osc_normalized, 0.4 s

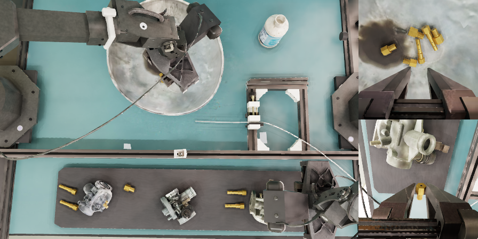R -203 -252 77, 0 5 -100, 100 0 0, 12. L 85 40 61, -1 -1 -100, -77 -64 1, 23. Camera -164 11 793, 18 1 -98, 2 -100 0

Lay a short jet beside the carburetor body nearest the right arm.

[-0.001, -0.003, -0.048, 0.000, 0.000, 0.000, 1.00, -0.001, -0.010, -0.048, -0.015, -0.011, 0.024, 0.34]
